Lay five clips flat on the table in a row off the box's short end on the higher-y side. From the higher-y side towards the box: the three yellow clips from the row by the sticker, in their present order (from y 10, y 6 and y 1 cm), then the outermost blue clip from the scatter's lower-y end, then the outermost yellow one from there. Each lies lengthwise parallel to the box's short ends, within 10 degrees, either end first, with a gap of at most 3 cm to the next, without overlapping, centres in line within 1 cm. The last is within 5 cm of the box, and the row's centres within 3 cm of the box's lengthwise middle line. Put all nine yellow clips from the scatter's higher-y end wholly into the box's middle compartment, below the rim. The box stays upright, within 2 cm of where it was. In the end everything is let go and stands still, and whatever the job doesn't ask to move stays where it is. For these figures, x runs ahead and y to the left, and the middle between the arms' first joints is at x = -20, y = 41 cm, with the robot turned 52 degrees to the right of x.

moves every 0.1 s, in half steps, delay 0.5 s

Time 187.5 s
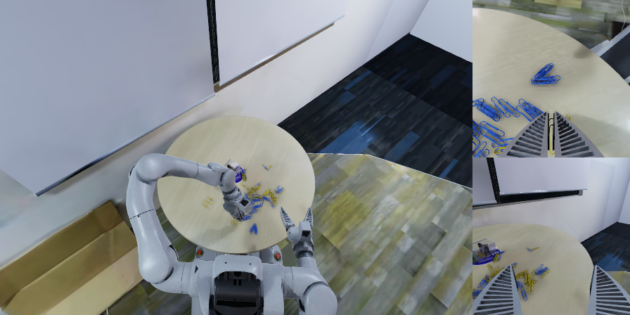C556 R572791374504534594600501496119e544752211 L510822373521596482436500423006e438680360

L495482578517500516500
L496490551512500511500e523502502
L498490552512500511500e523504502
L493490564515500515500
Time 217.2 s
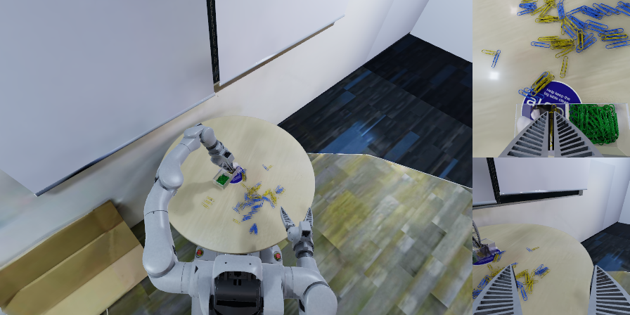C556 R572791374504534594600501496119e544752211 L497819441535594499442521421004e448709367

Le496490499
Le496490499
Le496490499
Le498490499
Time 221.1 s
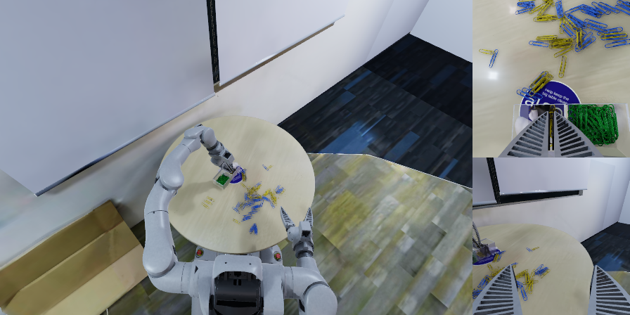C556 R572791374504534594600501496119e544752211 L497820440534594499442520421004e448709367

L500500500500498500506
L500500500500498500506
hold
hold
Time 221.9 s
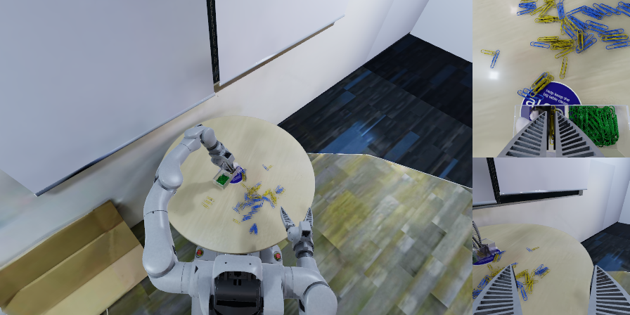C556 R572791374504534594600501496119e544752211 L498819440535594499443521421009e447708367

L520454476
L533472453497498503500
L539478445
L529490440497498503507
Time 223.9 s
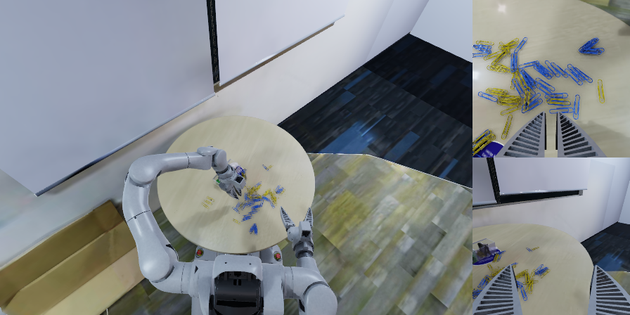C556 R572791374504534594600501496119e544752211 L507817397529595490446507416015e428686360

L495512452
L496512449497500503500e482510497
L496508457e482512497
L495510468
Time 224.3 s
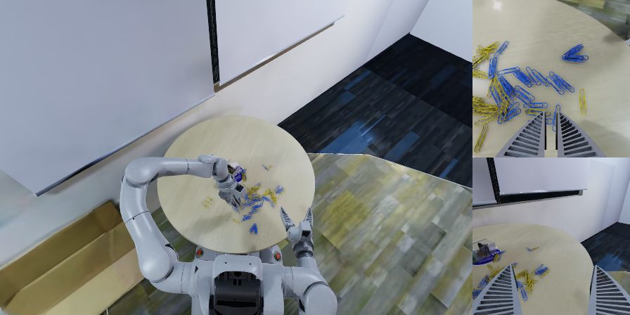C556 R572791374504534594600501496119e544752211 L506820386527596488447504415015e426686359

L496512480498500501500
L496516485
L496516487
L499512488
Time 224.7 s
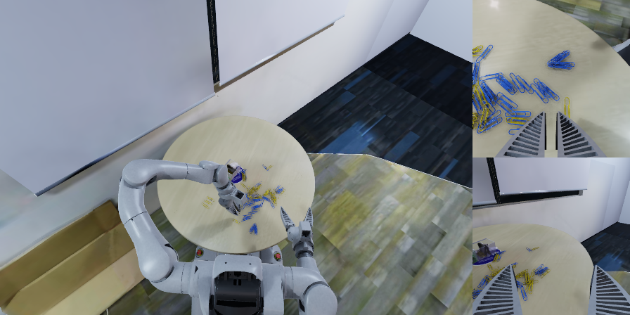C556 R572791374504534594600501496119e544752211 L505821377525596486448501415015e424687359

L499510490
L498510492
L498510492
L498510492
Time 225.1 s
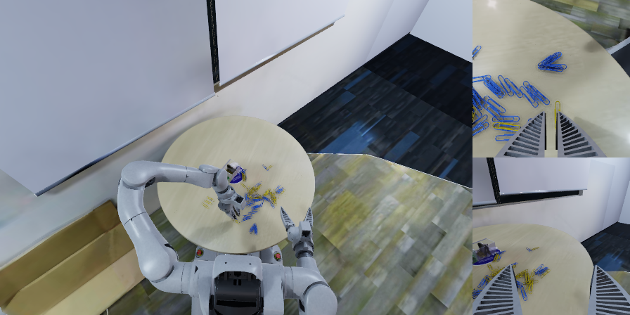C556 R572791374504534594600501496119e544752211 L505824373525596485448501415015e423688359

L498508494
L499506496
L499504498
hold
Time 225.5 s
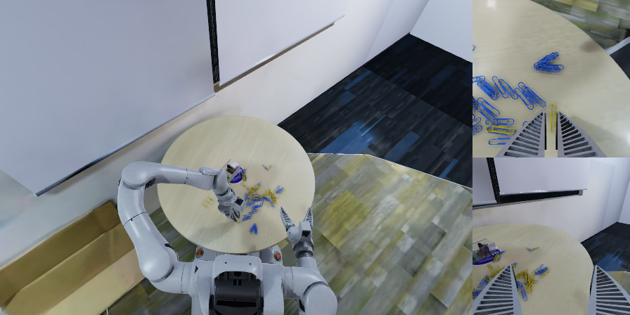C556 R572791374504534594600501496119e544752211 L505825372525596485448501415015e423689359

hold
hold
hold
hold
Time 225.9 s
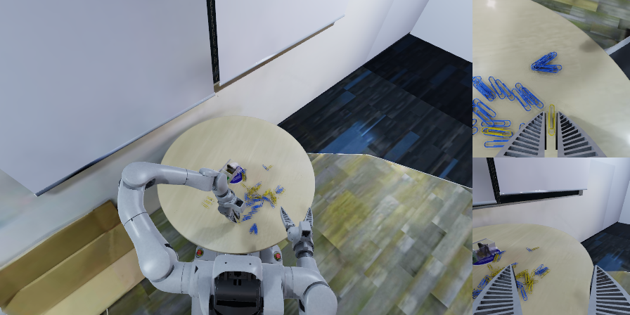C556 R572791374504534594600501496119e544752211 L505826371525596485448500414015e423690359

hold
L498504501
L498510501
L500510500
L501508502
L502506501
L502504501
L502504501
hold
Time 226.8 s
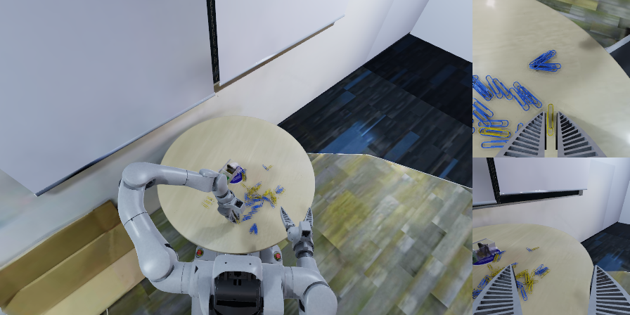C556 R572791374504534594600501496119e544752211 L504828371525596485448500415015e423690359

L502502501
hold
L502502501
hold
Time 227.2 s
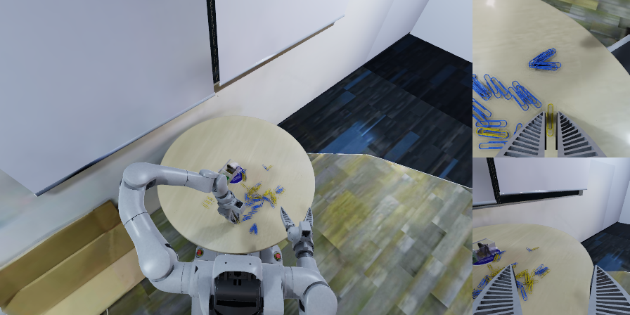C556 R572791374504534594600501496119e544752211 L504829371525596485448500414015e423691360

hold
hold
hold
hold
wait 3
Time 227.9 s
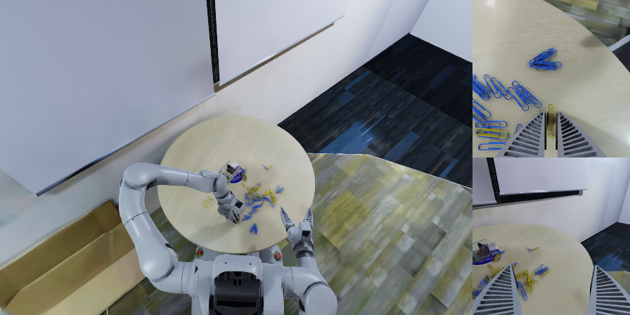C556 R572791374504534594600501496119e544752211 L505829371525596485448500415016e423691360

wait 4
L500502500500500500491
L500500500500500500491
hold
hold
hold
L500496500
L500488500
L499482498
L500470515
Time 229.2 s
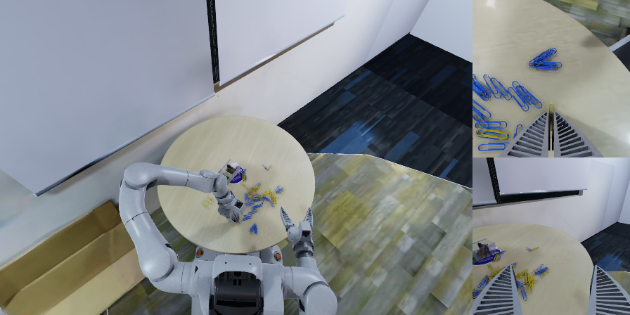C556 R572791374504534594600501496119e544752211 L505829371525596485448501415004e423691360

L500460529
L503472524
L502490508
L503498495
L503498495
L503498495
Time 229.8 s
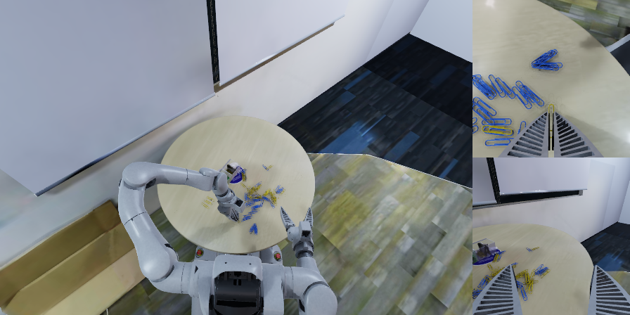C556 R572791374504534594600501496119e544752211 L504824374524596486448501415004e423689359

L503498495
L501498498
hold
hold
L501492518
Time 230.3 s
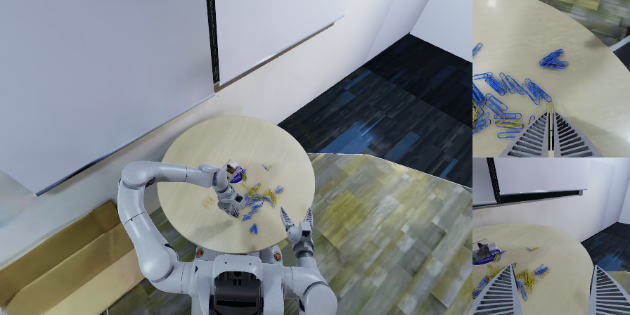C556 R572791374504534594600501496119e544752211 L504823375525596486448501415004e423688359

L502488535
L502484558504500501500
L501482570506502500500
L501486554506502500500
L501486554506502498500
L500482566506504498500
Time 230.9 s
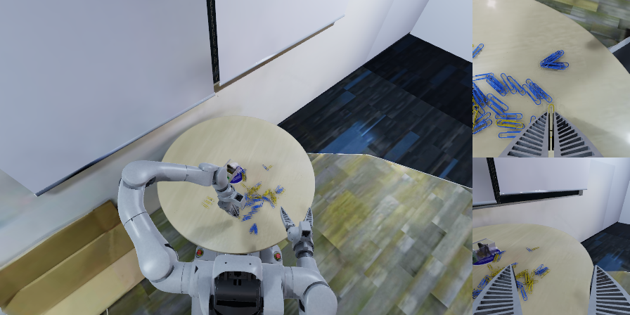C556 R572791374504534594600501496119e544752211 L505822378525596485448500414004e424688359

L500480575508504500500
L500482573508504500500e508514508
L500482573508504498500e508516508
L497488569506502498500
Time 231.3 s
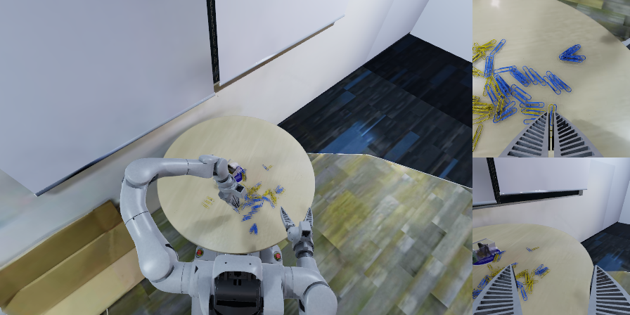C556 R572791374504534594600501496119e544752211 L505818389525596488447503415004e426688360

L498494544
L499492546506502500500
L495488562508502500500
L494484573508502500500
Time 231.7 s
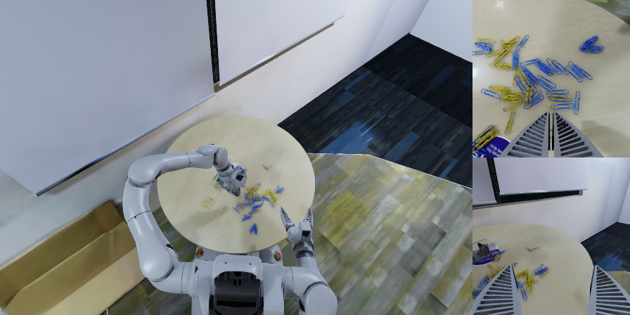C556 R572791374504534594600501496119e544752211 L506814404527596492445508417004e429688361

L494492543
L490496544504502499500
L484494561506504498500
L481492572508504500500
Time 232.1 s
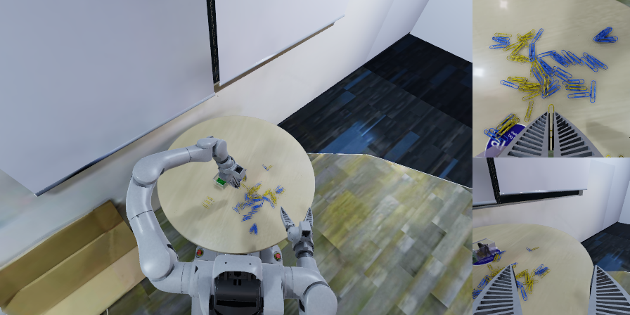C556 R572791374504534594600501496119e544752211 L506811415527596496445512418004e432690362

L487498543
L477506538504502501500
L462508550504502501500
L458510556506502500500
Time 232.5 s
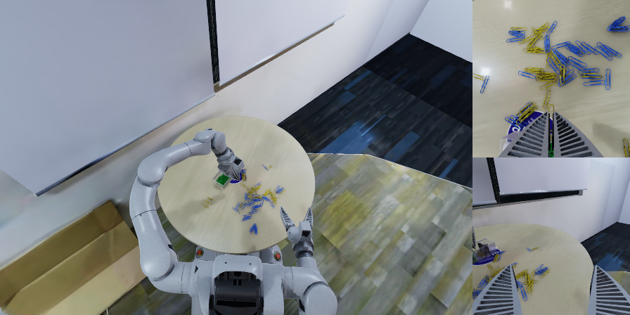C556 R572791374504534594600501496119e544752211 L504808426529596498444515419004e435692363

L474510534
L484524517
L488534510
L488538508
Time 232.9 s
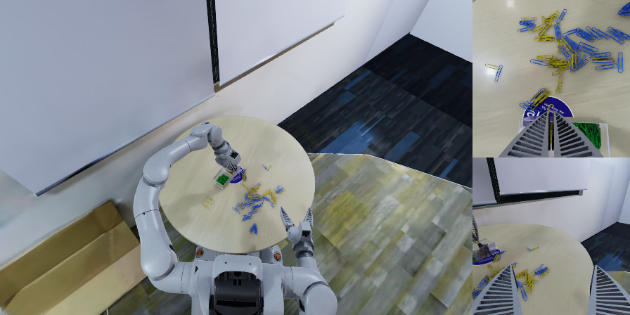C556 R572791374504534594600501496119e544752211 L500807436529596501443519420004e438695365

L490532509
L491524507502500499500
L495522504
L494520500e513502501
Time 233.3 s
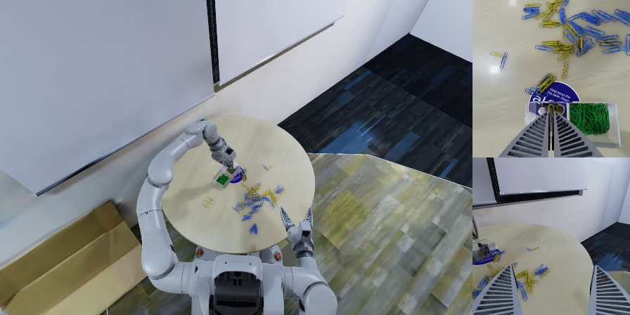C556 R572791374504534594600501496119e544752211 L497811441530595503442520421004e441700366

L492518500e515502502
L502504506
L501508504
L501514502
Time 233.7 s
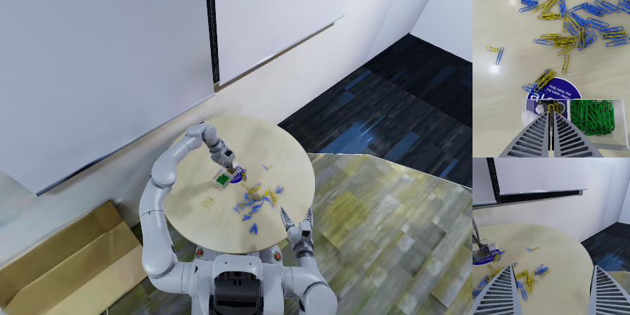C556 R572791374504534594600501496119e544752211 L496815442531595503442521421004e443703366

L498514501
L498508501
L498504501
L498504501
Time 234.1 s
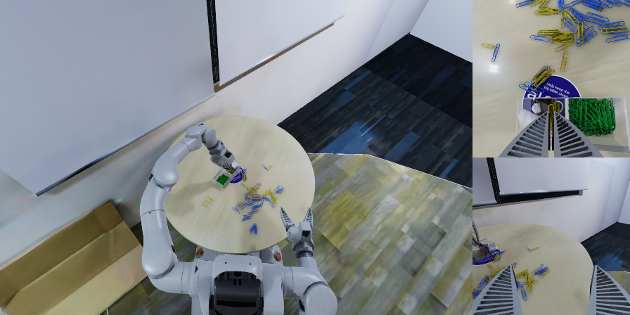C556 R572791374504534594600501496119e544752211 L495818442530595504442521421004e444703367

L496504501
L496504501
L496502501
hold
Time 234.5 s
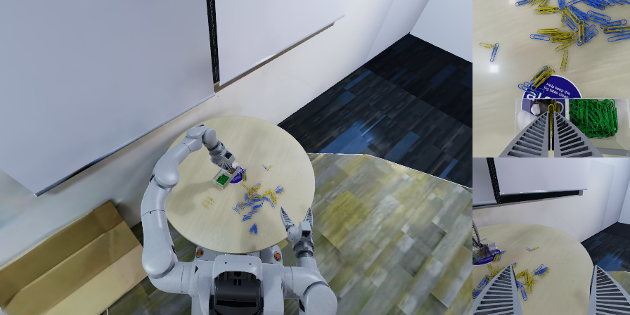C556 R572791374504534594600501496119e544752211 L495819442530595504442521421004e444704367

hold
hold
hold
L500502500500500500506
L500500500500500500506
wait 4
R492510523492494500460 L503476497
R484520546485490500460 L504452493
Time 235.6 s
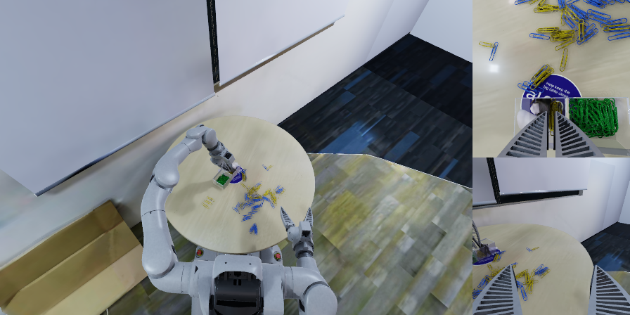C556 R572791374504534594600501496119e544752211 L495819442530595504442521421009e444705367

R479514564483486499460 L518454474
R476512571483484499460 L533470455498496501500
R476508577483484499460 L541476447498494501500
R488498551491490498472 L525484470
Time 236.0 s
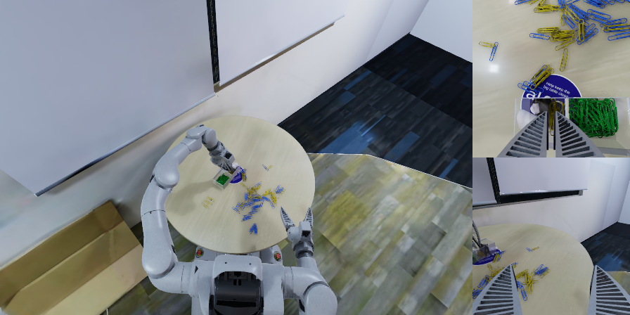C556 R572793375502537593600501497100e546758216 L496818441530595503442521422009e443703366

R489498551491490498488 L504490462498496501500
R483518559489486497500 L496496441497496503500
R492506546491492496500 L499494459
R496506545484492496500e685490616 L499492461500496500500
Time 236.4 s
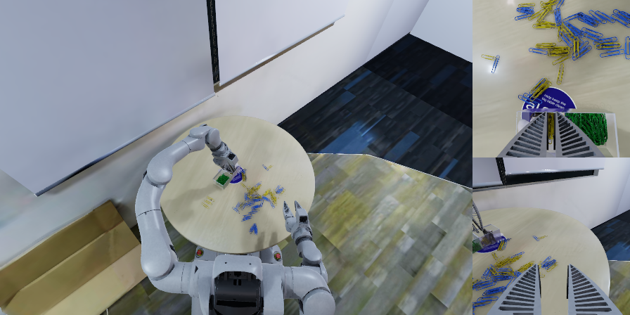C556 R567799386493550586600502507027e556780237 L501812434529596503442520421009e439695365

R500508531484494494500e668482596 L498496470
R502514549479490491500e679468639 L482496459498496501500
R501518568474486489500e671452672 L467498449496494501500
R504518588470484488500e655438695 L460498441496494501500e439488476
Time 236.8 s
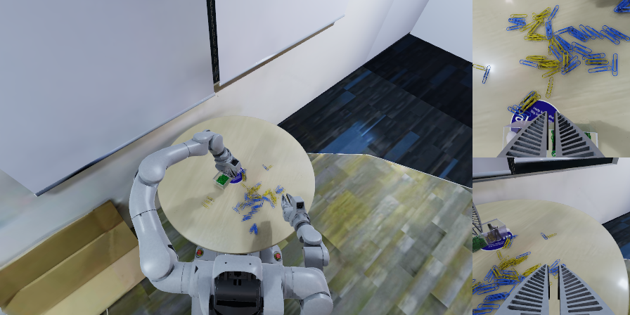C556 R563800396487554583599502514014e568790259 L502811425527596502443518420009e434689362

R512510571476488490500e624438652 L476496465e458496483
R523506581480490487500e600428646 L465498472498494501500
R518506584484490486500 L449500467497494503500
R500506581485488490500 L439500461497494503500
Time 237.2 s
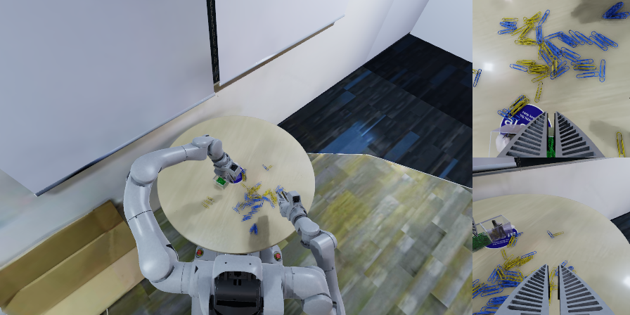C556 R559804400483560578598503520014e586788273 L498812416525597502444516419009e428686360

R503494555492492494500e533446578 L462496477
R497494555490492494500e529442573 L458496485500496500500e459504478
R493512562485490492500 L441500481499494502500e448508471
R494502581485488492500 L431500476497492503500
